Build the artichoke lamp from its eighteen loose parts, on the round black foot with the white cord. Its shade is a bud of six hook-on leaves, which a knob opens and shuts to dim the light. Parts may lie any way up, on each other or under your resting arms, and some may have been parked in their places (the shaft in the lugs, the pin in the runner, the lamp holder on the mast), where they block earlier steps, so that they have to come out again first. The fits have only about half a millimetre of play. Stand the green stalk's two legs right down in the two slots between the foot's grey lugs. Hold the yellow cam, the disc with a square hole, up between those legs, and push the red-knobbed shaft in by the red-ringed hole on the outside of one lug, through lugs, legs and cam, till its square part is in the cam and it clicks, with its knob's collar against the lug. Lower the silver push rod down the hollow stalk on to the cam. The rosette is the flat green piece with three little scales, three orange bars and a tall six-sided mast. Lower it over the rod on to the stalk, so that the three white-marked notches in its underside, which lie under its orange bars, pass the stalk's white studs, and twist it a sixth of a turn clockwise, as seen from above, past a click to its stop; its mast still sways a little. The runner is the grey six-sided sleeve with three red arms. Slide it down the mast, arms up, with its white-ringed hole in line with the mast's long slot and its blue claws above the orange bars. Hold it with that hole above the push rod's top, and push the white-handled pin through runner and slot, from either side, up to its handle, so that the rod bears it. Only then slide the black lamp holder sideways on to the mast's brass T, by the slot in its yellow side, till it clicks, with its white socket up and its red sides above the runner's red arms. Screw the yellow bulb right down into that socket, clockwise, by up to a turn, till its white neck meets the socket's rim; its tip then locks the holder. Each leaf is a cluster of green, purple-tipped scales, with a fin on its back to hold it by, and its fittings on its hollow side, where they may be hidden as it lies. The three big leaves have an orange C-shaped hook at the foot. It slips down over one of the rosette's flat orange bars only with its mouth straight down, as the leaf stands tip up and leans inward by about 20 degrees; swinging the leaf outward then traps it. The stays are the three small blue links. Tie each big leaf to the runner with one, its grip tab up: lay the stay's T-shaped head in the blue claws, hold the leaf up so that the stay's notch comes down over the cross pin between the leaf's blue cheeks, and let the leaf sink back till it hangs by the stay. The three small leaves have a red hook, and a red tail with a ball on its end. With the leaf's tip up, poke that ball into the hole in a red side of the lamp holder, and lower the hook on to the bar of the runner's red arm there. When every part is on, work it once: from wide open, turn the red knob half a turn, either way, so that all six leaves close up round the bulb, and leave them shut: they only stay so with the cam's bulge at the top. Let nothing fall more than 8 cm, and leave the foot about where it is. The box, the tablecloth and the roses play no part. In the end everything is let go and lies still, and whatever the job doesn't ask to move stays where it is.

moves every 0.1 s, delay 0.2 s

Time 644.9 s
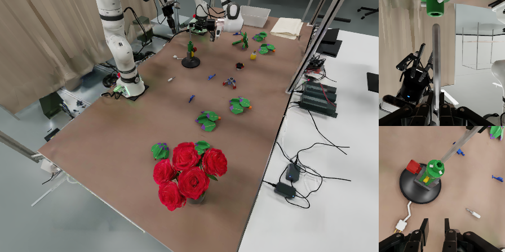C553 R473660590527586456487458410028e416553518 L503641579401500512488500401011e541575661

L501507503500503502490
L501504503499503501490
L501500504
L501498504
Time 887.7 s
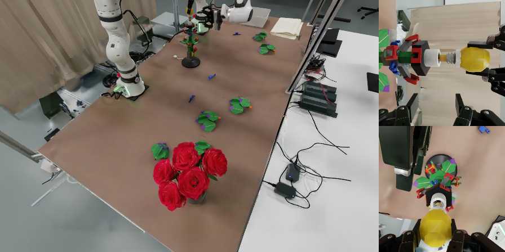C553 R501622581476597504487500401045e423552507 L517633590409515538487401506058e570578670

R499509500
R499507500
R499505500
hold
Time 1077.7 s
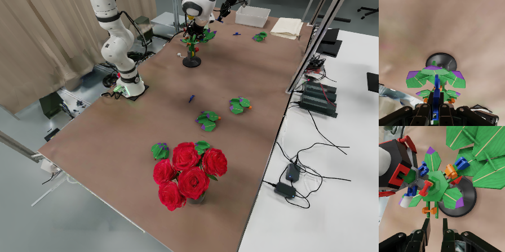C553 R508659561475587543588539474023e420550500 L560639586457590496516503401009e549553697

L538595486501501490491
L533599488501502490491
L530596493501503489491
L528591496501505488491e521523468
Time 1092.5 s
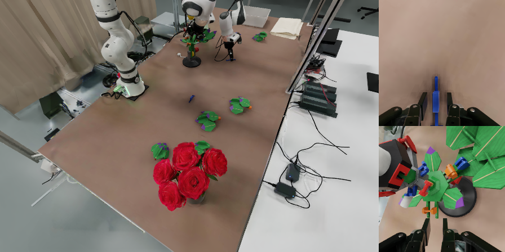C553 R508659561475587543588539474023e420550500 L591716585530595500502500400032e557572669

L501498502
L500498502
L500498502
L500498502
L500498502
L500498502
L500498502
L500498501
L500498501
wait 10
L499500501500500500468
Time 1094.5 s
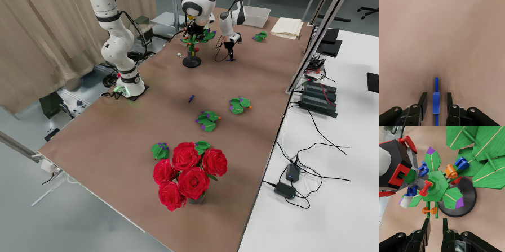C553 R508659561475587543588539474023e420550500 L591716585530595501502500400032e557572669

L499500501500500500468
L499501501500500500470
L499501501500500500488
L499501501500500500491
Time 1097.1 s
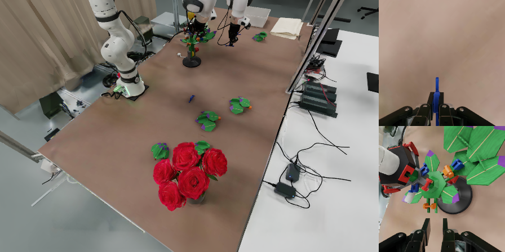C553 R511651556476587544588538473023e417550500 L577678585484598510527514405009e556561683

R504486488 L438431468484504532491
R504487488 L436431471483505530491
R503489489 L433437480483505526491
R503491489 L431443487483505522491
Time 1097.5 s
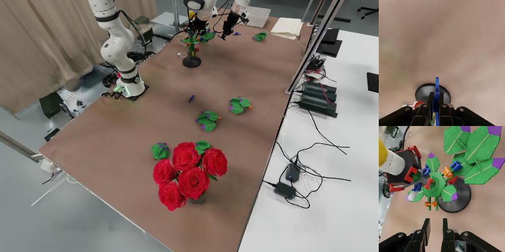C553 R512647555476586545588538473023e417550500 L557660578454589499522510403009e555559687

R503492490 L434466502487504515491
R502493490 L438487517491503509491
R502495491 L448503526493501504491
R502496491 L458512526494500501491
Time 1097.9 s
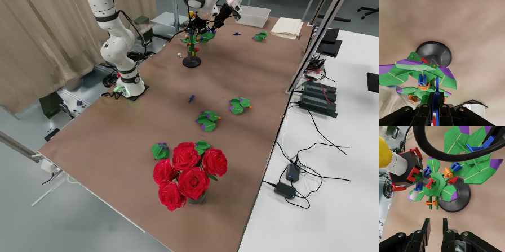C553 R512646554476586545588538473023e416550500 L536650579440580495516506402009e549555692

R501497492 L474518518494499500491
R501498492 L486521509494499500491
R501498492 L496518499493499501491
R501498492 L500514493493499502491
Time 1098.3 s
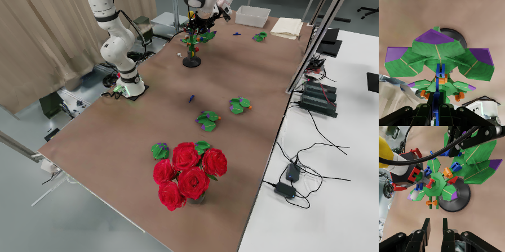C553 R512645554476586545588538473023e416550500 L527656587441581496516506401009e544552697

R501498492 L501505489493499502491
R501498492 L500499487494499502491
R502498494 L500495485494499503491
R502499497 L500494485494499503491
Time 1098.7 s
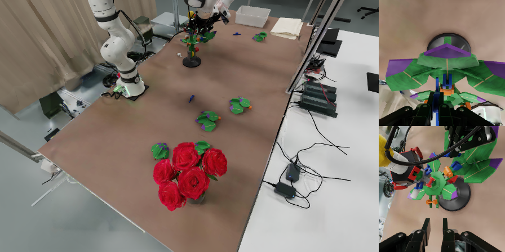C553 R512645552476587544588538473023e416550500 L527661589442581495516506402009e543552697

R502500499 L500494485494499503491
R502501501 L500494485494499503491
R502502501 L500494485494499503491
R501502502 L500494485494499503491
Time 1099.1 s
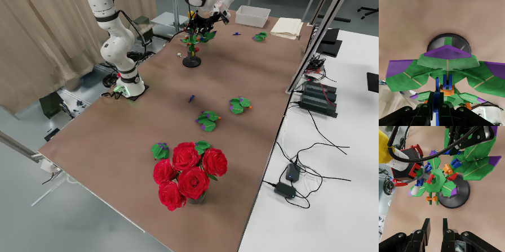C553 R512644551475587543589538474023e416550499 L527661589442581495516506402009e543552697

R501503502 L500496488495500502491
R501503502 L500497491497500502491
R501503502 L501498494
R501503502 L501498495
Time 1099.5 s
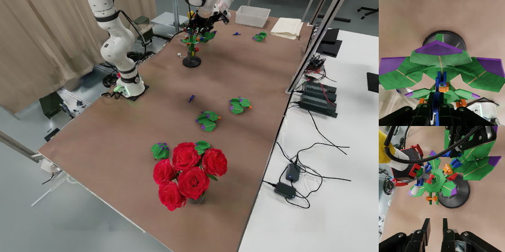C553 R512644551475587543589538474023e416550499 L526660586441580491517502402009e543552697

R501503502 L501499496
R501503502 L501499496
R501503502 L501499496
R501503502 L501499496
R501502502 L501499496
R502502502 L501499496
R502501502 L501499496
R502500502 L501499497
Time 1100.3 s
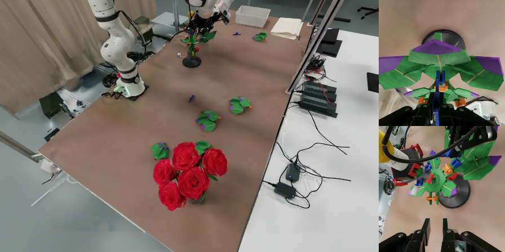C553 R512645551475587543588539474023e417550499 L526660586440579491517501402009e543552697

R502499502 L500499498
R502499502
R502499502
hold
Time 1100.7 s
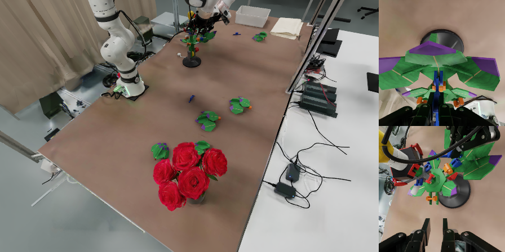C553 R512645551475587543588539474023e417550499 L527660585440579490517501402009e544552696

hold
hold
hold
hold
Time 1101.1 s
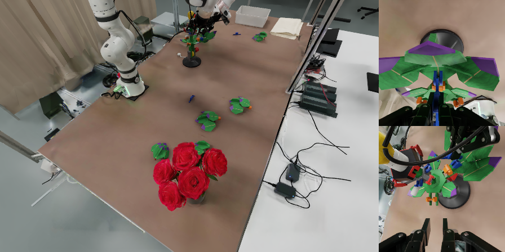C553 R512645552475587543589539474023e417550499 L527660585440579490517501402009e544552696

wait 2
L498501500499500500491
L497503500
L497503500
L498504500
L499504500
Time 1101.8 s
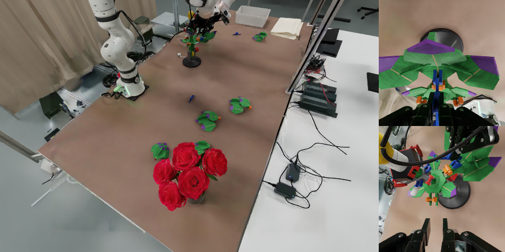C553 R512645552474587543588539474023e417550499 L526660585439579490517501401009e544552696

L499504500
L499504500
L499504500
L500504500
L500504501
L500503502
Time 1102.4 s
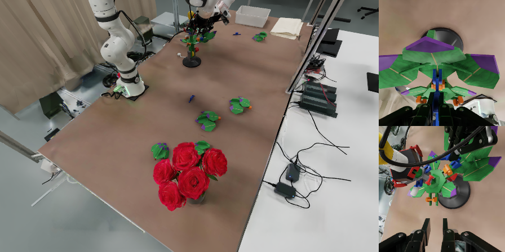C553 R512645552474587543588539474023e417550499 L526660584439579490517500401009e544552696

L500501502
hold
hold
hold
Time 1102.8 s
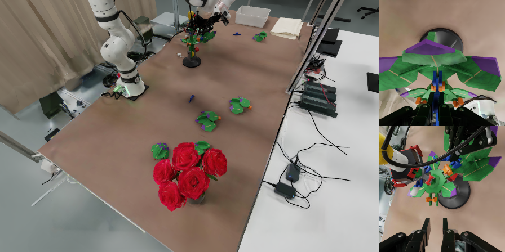C553 R512645552474587543588539474023e417550499 L526661585439579490517500402009e544552696

L500500501
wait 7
L499500501
L499501501
L498501500
L498501500
L497501500
L497501500
L498501500
hold
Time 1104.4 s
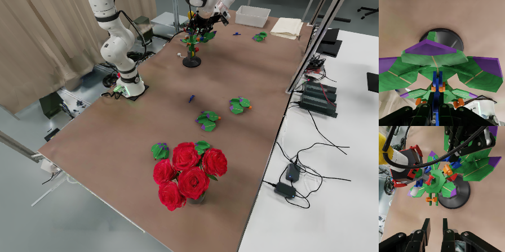C553 R512645552474587543588539474023e417550499 L525662585439579490517500402009e544552696

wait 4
L499500500
L499501500
L498502500
L498502500
L498502500
L498502499
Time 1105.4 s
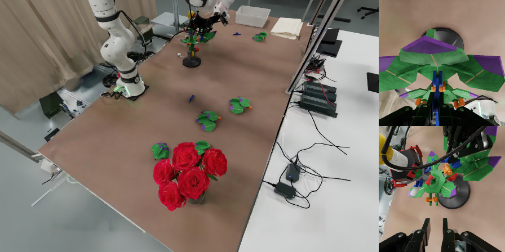C553 R512645552475587543588539474023e417550499 L524662585440579490517500401009e543552696

L497502499
L497502499
L498502499
L499502499
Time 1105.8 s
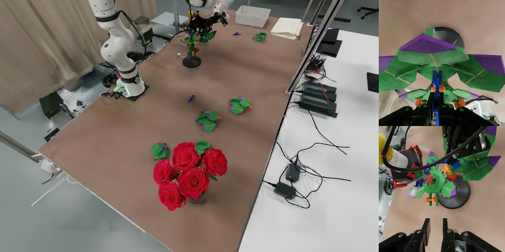C553 R512645552475587543588539474023e417550499 L524662585440579489517500401009e543552696

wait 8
L498498500500500501491
L496496500501499502491
L497495500
L497495500
L496492500
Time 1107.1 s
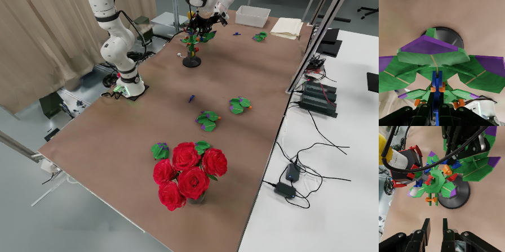C553 R512645552475587543588539474023e417550499 L523663584439579489518500402009e543553696

L495490500
L494487500501500499491
L492485499501500498491
L492486500
L493487500
L495488501
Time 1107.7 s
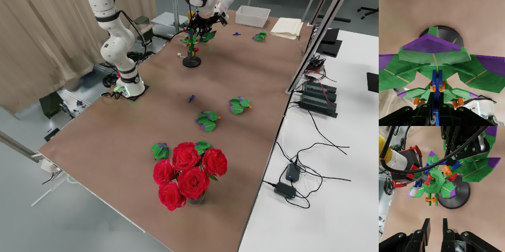C553 R512645552475587543588539474023e417550499 L523662584440579489518500402009e543552696

L495489501
L496489501
L496489501
L496489501
L496489501
L496489501
L496491502
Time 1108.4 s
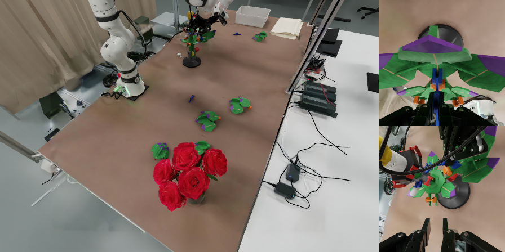C553 R512645552475587543588539474023e417550499 L522661584440579489519500402009e542552696

L498494502
L501499502
L504503502
L506504502
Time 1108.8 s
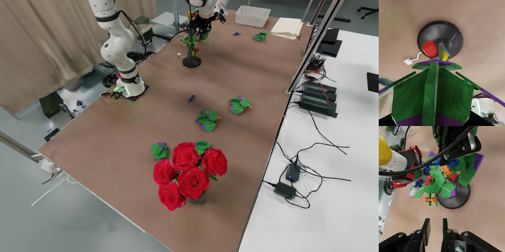C553 R512645552475587543588539474023e417550499 L520658584441580489518500402009e541552698

L506504502
L506504502
L506504502
L506504502
L506504502
L506504502
L506504502
L505504501
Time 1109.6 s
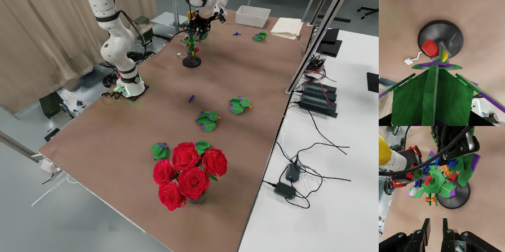C553 R512645552475587543588539474023e417550499 L520658584441580489518500402009e541552698

L504503501
L503502500
hold
hold
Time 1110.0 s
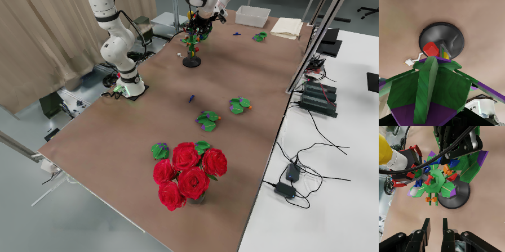C553 R512645552475587543588539474023e417550499 L521659584441580490518501402009e541552697

hold
hold
L500499500499501502491
L499499500498502506491
L499499499498502505491
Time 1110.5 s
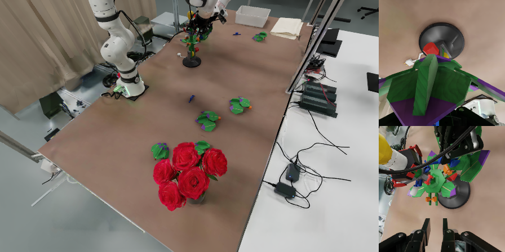C553 R512645552475587543588539474023e417550499 L521659585440580490518501402009e542552697

L499498497498501505491
L497497495498500504491
L496495495498500504491
L496494495497500504491
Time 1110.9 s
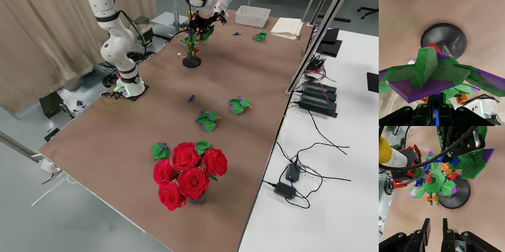C553 R512645552475587543588539474023e417550499 L522660586439579491517502401009e542552697

L496494494497500503491
L496494494497500503491
L496494495497500503491
L496494495497500503491
L496494495497500503491
L496494495497500503491
L496494495497500503491
L497495495498500503491
L498496497
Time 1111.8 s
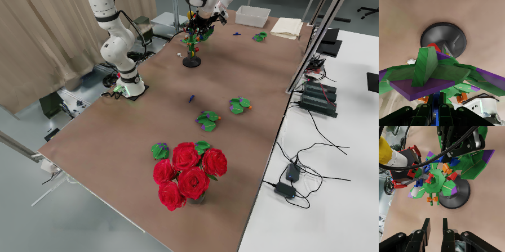C553 R512645552475587543588539474023e417550499 L521659585438578490517501401009e542552697

L499498498
L499499498
L499499498
L499499498
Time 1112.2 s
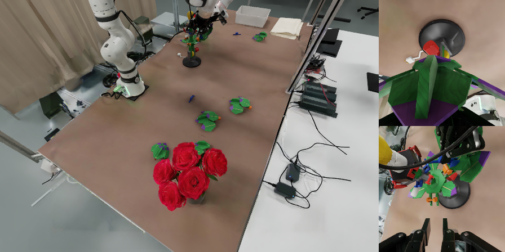C553 R512645552475587543588539474023e417550499 L521659585437577490517501401009e542552697

L499499498
hold
hold
hold
hold
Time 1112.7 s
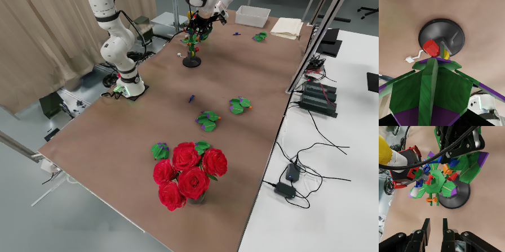C553 R512645552475587543588539474023e417550499 L521658584437577489517500401009e542552697

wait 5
L499500501501500498491
L498500500501499497491
L497499500502499496491
L496499500502498494491
L496499500502498494491
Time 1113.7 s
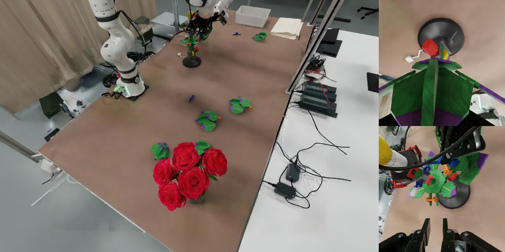C553 R512645552475587543588539474023e417550499 L521658584437577489517500401009e543552696

L497500501502498494491
L498501502502498494491
L498501502502498495491
L498501502501499495491
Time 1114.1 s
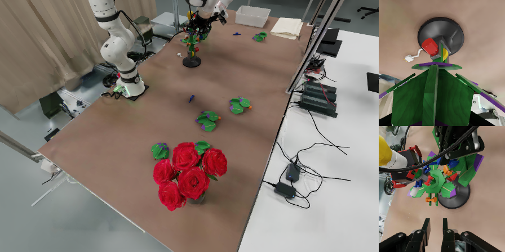C553 R512645552475587543588539474023e417550499 L520658584438577490518501402009e542552696

L499501502501499496491
L499501502501499496491
L499501502501499496491
L499501502501499496491
L499501502501499496491
L499501502501499496491
L499501503501499497491
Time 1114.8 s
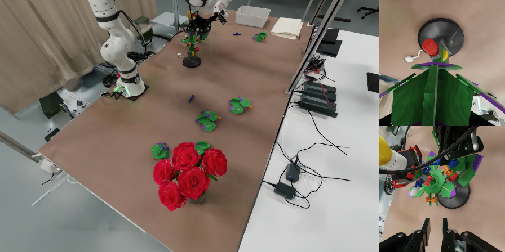C553 R512645552475587543588539474023e417550499 L520658583439578490518501402009e542552697

L500501503
L500501503
L501502503
L501502503
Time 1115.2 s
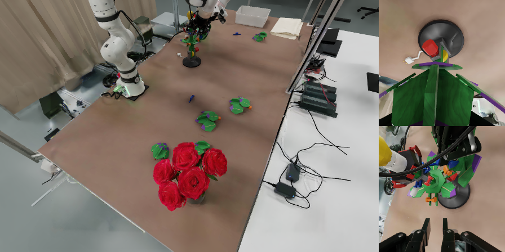C553 R512645552475587543588539474023e417550499 L520658583440580490518501402009e541552697

L501502503
L501502503
L501502503500501499491
L501502503500502498491
L501502503500502498491
L501502502
L501502502
L501502502
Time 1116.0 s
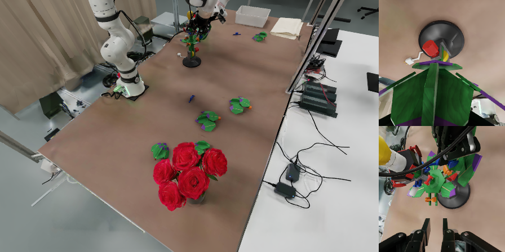C553 R512645552475587543588539474023e417550499 L520658584441580490517501402009e541552697

L501502502
L501502502
L501502502
L501502502
L501501501
L500501501
hold
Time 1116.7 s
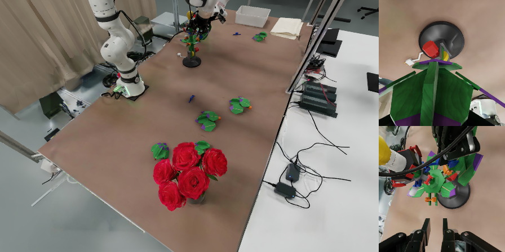C553 R512645552475587543588539474023e417550499 L520658584442581491517501401009e541552697

hold
L499501501500500499491
L499501501500500498491
L498500501500500497491
L497500502500500497491
L497500502
L497501502
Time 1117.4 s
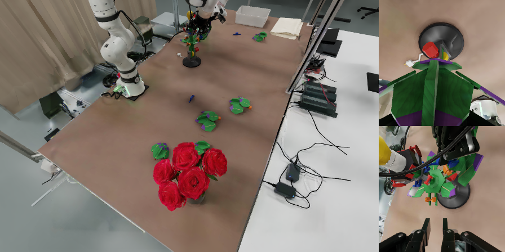C553 R512645552475587543588539474023e417550499 L520658584444582491516500401009e540552698

L498501502
L498501501
L498501501
L498501501
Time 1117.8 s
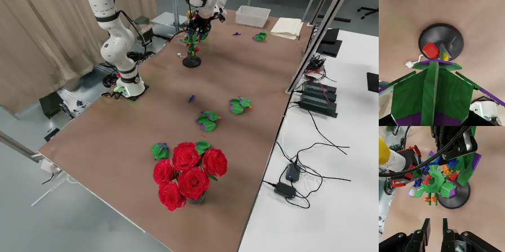C553 R512645552475587543588539474023e417550499 L520658584444583491517500401009e540551698

L498501501
L498501501
L498501501
L498501501
L498501501
L498501501
L498501501
L498501501
L498501501
L498501501500501497491
L498500502500501495491
L497500502500501496491
L497500502
L499501502
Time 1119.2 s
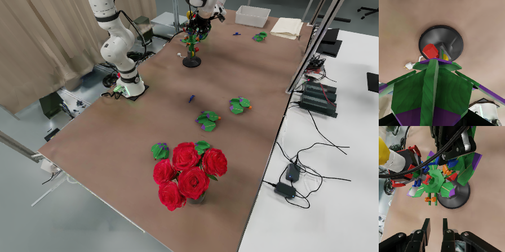C553 R512645552475587543588539474023e417550499 L519658584447584491516499401009e539551699

L501501501
L502500500
L503500499
L503500499
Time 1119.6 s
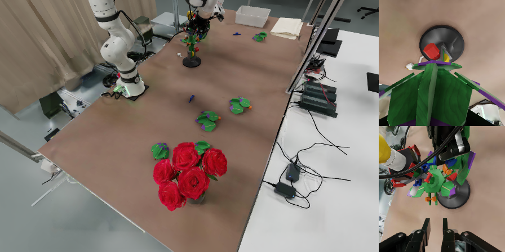C553 R512645552475587543588539474023e417550499 L518658585448585491516499401009e538551699

L503500499
L503500499
L503500499
L503500499
L503500499
L503500499
L503500499
L503500499
L504502500499498500491
L504503500499497500491
L504504501499497498491
L502502501500498497491
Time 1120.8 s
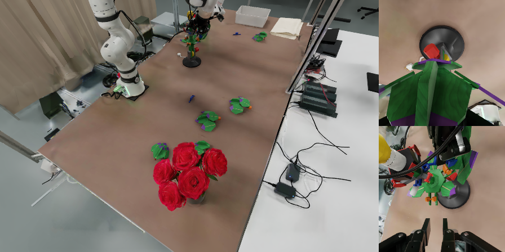C553 R512645552475587543588539474023e417550499 L519659585448585491517499401009e538551699

L500501500500499496491
L500500500500500495491
L499500500500500496491
hold
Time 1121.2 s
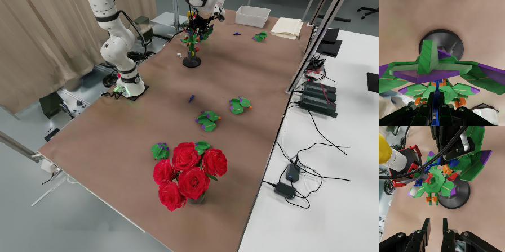C553 R512645552475587543588539474023e417550499 L520660585450586490518499402009e538551699

hold
hold
hold
L499500501499500499515
